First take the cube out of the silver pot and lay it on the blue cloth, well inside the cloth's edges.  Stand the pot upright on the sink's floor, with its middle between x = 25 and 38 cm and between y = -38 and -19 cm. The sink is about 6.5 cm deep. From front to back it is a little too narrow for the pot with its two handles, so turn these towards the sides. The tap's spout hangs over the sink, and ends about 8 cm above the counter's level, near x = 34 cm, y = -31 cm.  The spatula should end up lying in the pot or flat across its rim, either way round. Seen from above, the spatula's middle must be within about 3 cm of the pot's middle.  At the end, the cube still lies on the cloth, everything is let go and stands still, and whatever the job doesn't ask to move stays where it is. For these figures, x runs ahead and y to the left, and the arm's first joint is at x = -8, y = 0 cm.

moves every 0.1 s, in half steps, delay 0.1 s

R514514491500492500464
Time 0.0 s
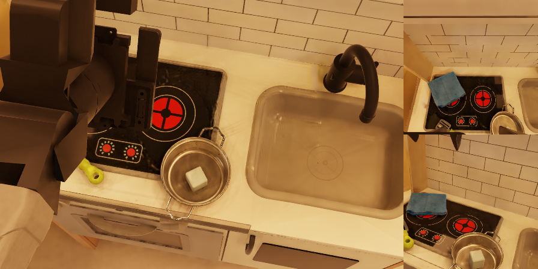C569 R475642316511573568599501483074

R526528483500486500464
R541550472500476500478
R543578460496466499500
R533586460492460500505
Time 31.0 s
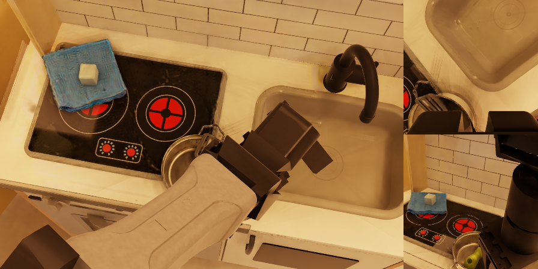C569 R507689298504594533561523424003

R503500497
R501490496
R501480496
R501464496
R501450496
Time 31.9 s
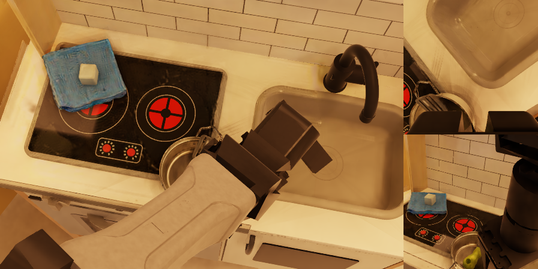C569 R506688297504595532562523425003

R507460506
R509460506
R509464506
R503478503
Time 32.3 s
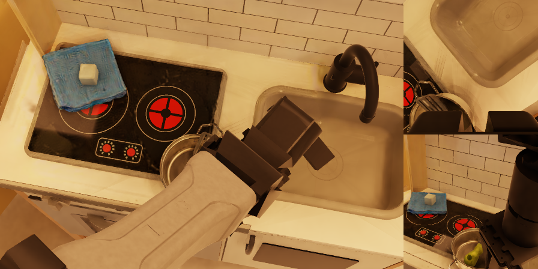C569 R507685298505594533562523425003

R497494497
R493504494
R497506495
R500504500
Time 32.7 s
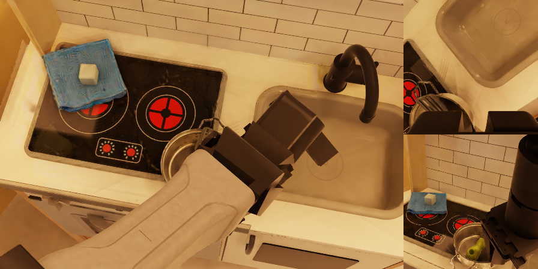C569 R507683298505594533562523425003

hold
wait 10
R506502499500506500497
R513502499500510502497
R524502501500520500497
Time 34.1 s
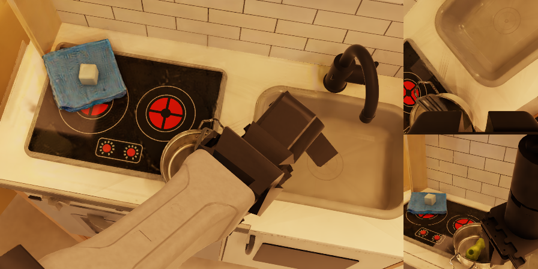C569 R507683298505594533561523424003

R536502502500530500497
R548500504500542500497
R558498508500550498497
R559498513500554498497
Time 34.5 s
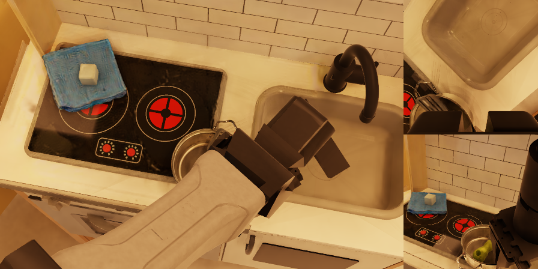C569 R512683297509595530547522415003

R560498515503556497497
R560498517503558497497
R562498517503558497497
R563498522503560497497
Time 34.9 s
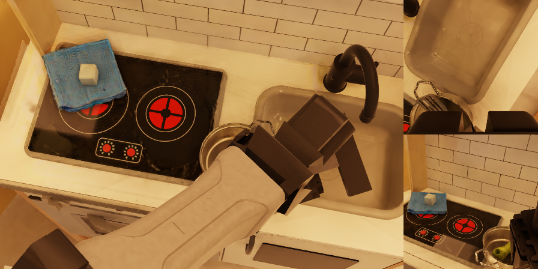C569 R518683299516595526526521406003

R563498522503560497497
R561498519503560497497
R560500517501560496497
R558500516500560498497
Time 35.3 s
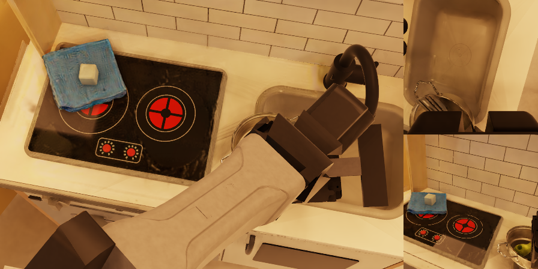C569 R527683303525595520497522402003

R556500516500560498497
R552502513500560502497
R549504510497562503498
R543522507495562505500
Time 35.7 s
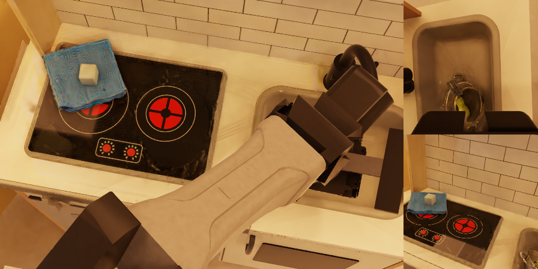C569 R535681308532593516474525407000

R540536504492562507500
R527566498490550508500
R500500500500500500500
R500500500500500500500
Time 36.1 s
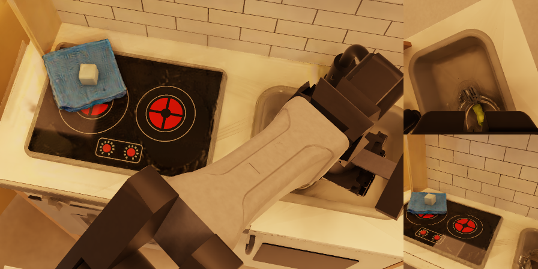C569 R543686311534594507450524417000

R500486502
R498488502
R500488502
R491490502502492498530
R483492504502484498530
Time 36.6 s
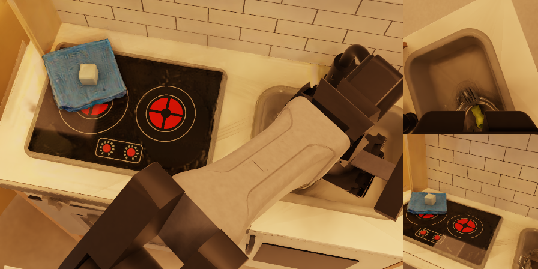C569 R543686311534594507451524416003

R474496505504476501524
R471498504504472501500
R466498505504470501500
R466492507506472499500
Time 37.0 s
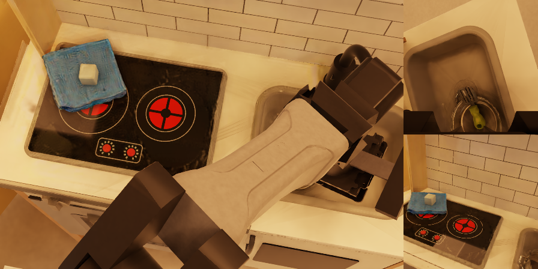C569 R541687310533594508455522413030

R471486510506476499500
R473486511508476500500
R473488511508474500500
R474490509506476499500
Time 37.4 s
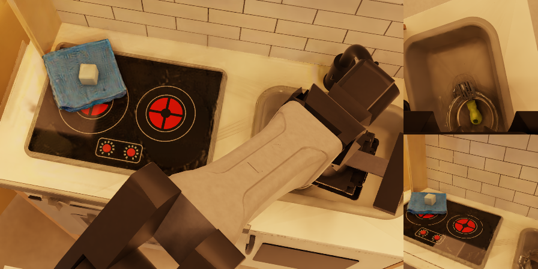C569 R539688311531594511462522410030

R476488507506480499500
R480486508507484497500
R482486506507488497500
R485486505506490499500
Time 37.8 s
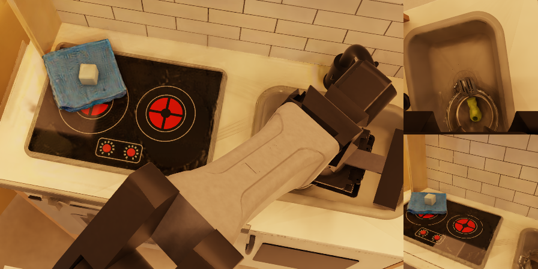C569 R538688311530594513467523408030

R485486505504490499500
R485488505504490499500
R487488503504492499500
R491492502504494499500
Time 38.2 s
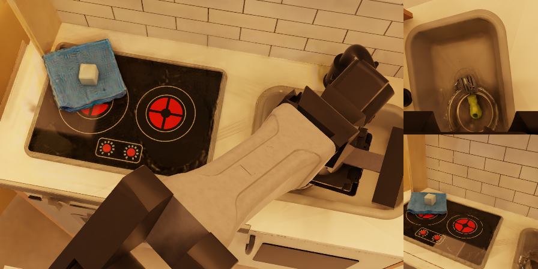C569 R536687312530594515470524408030

hold
hold
R500504498
hold
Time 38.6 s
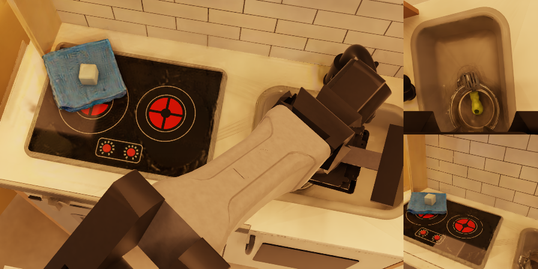C569 R536686312530594517472526408030

R500504498
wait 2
R506520499496502499500
R510538500492504498500
R516560501489506496500
R518584502484506497500
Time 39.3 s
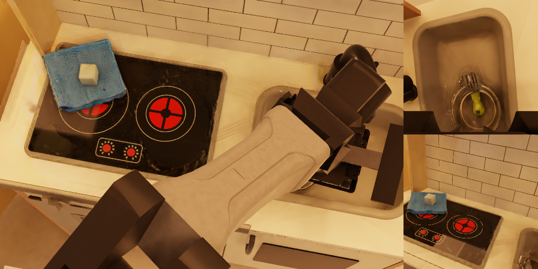C569 R537686313532593518472527408030

R519594498484506499500
R520590494484506499500
R522570494488506497500
R524558495493506496500
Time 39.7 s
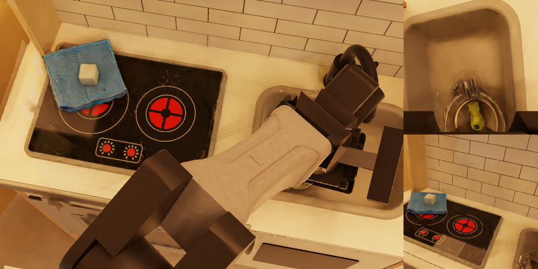C569 R538696314532594514472523407030

R522552494492506498500
R520548492492506498500
R515544489492506500500
R512536490492504500500
